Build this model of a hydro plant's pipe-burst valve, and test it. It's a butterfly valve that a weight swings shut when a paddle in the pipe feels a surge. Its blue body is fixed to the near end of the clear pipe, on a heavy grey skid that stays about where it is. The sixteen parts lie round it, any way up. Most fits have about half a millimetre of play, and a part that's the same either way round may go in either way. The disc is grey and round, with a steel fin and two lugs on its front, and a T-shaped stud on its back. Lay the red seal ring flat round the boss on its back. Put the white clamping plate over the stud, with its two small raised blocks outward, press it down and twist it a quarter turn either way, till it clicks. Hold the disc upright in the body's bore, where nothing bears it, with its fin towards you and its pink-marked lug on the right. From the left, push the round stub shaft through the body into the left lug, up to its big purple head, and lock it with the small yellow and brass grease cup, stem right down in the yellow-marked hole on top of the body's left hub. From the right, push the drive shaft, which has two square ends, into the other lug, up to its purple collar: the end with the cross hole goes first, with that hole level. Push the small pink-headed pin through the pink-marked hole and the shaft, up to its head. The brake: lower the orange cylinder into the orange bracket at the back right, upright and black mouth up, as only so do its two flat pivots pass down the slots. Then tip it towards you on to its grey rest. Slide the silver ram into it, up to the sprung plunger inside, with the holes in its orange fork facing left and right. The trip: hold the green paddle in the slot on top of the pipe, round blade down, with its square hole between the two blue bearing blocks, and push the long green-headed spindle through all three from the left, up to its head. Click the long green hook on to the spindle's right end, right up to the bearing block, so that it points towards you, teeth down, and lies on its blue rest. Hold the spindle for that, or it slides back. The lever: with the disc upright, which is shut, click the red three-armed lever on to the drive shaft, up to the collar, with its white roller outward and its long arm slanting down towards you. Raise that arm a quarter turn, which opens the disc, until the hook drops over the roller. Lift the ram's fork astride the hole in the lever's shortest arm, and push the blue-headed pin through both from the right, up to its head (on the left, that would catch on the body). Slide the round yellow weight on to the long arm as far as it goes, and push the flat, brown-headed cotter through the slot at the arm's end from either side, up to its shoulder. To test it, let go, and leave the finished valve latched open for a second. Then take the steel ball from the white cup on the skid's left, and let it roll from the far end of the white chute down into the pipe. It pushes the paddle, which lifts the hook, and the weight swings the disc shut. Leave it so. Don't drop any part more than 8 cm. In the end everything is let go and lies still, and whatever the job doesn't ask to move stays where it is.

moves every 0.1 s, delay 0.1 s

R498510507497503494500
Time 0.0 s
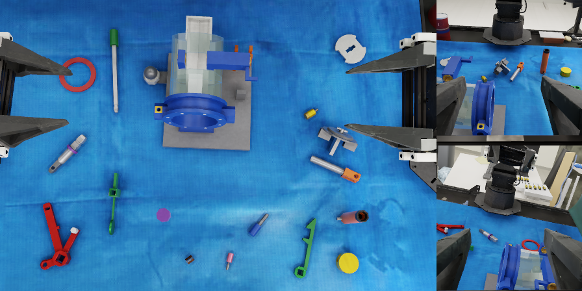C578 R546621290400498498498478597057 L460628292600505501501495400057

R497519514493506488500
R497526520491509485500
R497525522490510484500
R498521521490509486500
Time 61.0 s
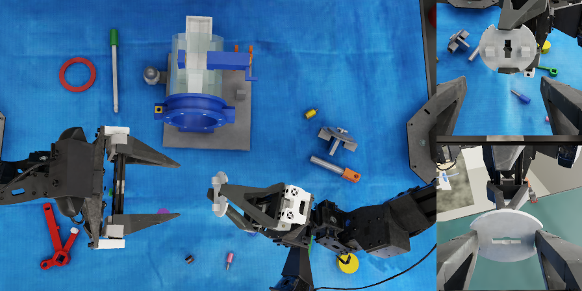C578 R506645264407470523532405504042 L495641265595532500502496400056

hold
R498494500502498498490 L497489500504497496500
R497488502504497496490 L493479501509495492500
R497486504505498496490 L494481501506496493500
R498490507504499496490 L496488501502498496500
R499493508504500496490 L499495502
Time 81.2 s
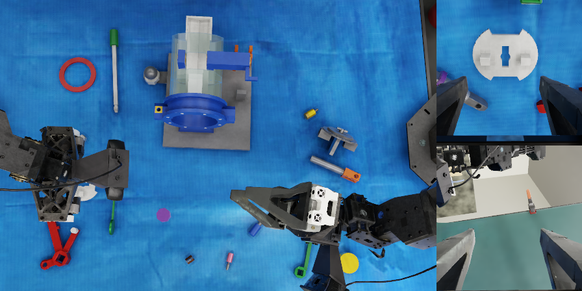C578 R514641263404475516525403498051 L445693274500600499501499400054

L502499500
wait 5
R508500500495500495500 L511491502501502498500
R516501499490500490500 L523481504502503496500
R515500497491500492500 L521483504502503496500
R514500496492500492500 L522482505503504496500
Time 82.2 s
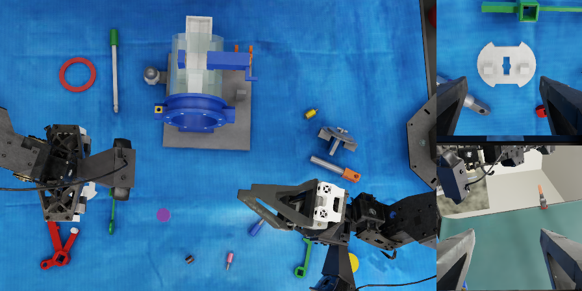C578 R517641263403483518519402504051 L450689274503600500500500400054

R515502498491500491500 L526480506503504496500
R516501497490499490500 L532475507503505495500
R511501497493499493500 L522483505503503497500
R511502498494500493500 L521484505503503497500
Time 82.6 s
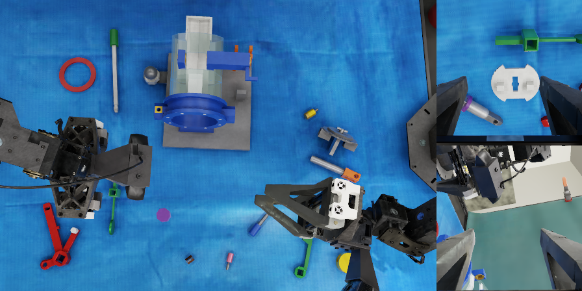C578 R522641262402494519509402515051 L459681276509600503496503400054

R513503498492500491500 L526482505503504497500
R516502496490499490500 L531478507504505496500
R511502496494499493500 L521485506503503497500
R511502496494499493500 L522484506503503497500
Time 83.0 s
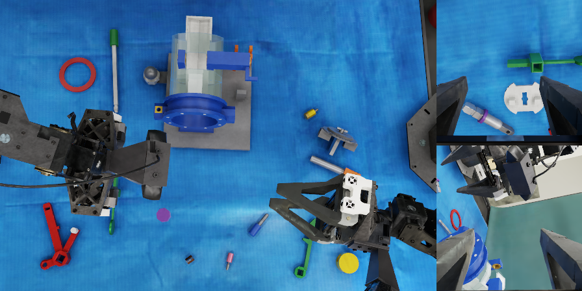C578 R526641262402505520500403524051 L467675277514599505492507401054

R513503497492500491500 L527482506503504497500
R515503496490499489500 L532477507503505496500
R510502496493499493500 L522485506503503497500
R510502496493499493500 L523484505503503497500
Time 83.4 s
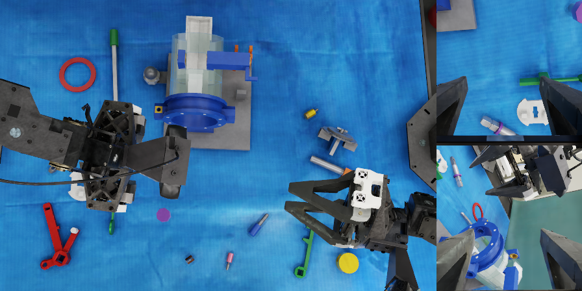C578 R531641262403517519490407534051 L477667279519598508488511401054

R512503495492500491500 L527482505503504496500
R515501494491499490500 L533477506504505495500
R510500494493499493500 L523485506503503497500
R509498493492499494500 L525488506503503496471
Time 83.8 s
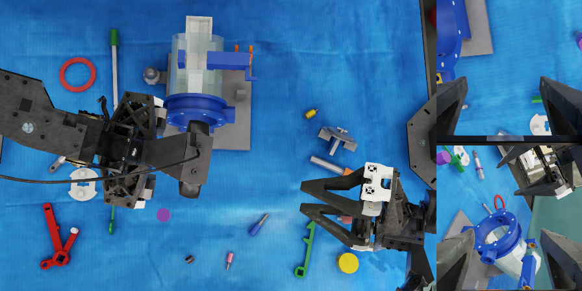C578 R535642262406529517481411542051 L486661280525596511484515402054

R510499493491499492500 L532488507503504495471
R513497492489499491500 L539485508504505494482
R507497492492499494500 L527489507503504496500
R508496491492499494500 L528496506503504496500
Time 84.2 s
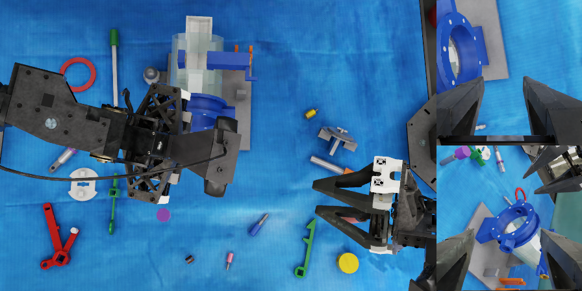C578 R540642262409538514473418550051 L495657282530595512481518404026

R510497491491499492500 L534499507504505494500
R513497490489499491500 L541499509505505493500
R507497492493499494500 L528499507503504495500
R507496492492499494500 L528503506503504495500
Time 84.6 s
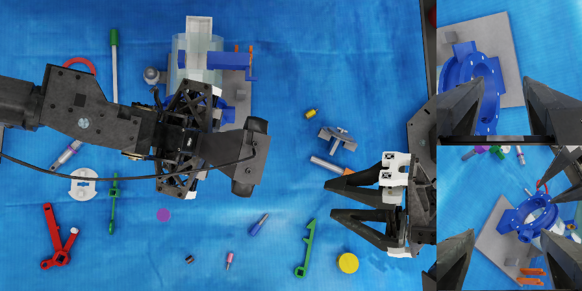C578 R544642261413549510466427559051 L507656284536592515477524406026

R510496491491499493500 L533508507503504494500
R512496491489499491500 L540512507504505493500
R507496492493499494500 L527507506503504495500
R507496492492499494500 L526508506503504495500
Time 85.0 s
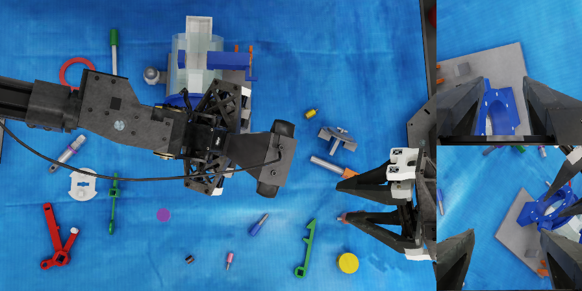C578 R549642260418558505459436565051 L517660286542589516474529408026

R509496492491499493500 L532511507503504494500
R511496492489499491500 L537516508504505493500
R506496494493500494500 L526510506503503495500
R506495495492500494500 L526509505503504494500
